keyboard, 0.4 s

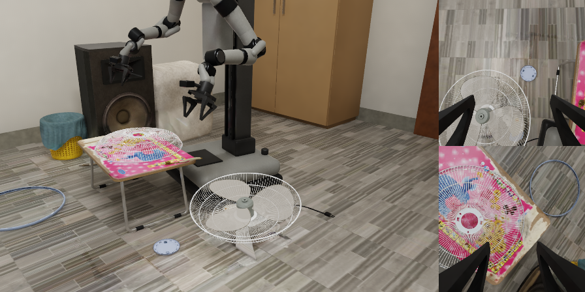R -503 356 1884, -26 89 -38, -96 -20 19, 55. L -96 392 1407, -36 82 -44, -70 7 71, 89. Base. Camera 968, 0 34 94, 100 0 0

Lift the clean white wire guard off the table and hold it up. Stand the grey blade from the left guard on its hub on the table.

R> d50 r13 s9 i8 q17 l5 x18 L> d103 f7 s4 i6 q7 l2
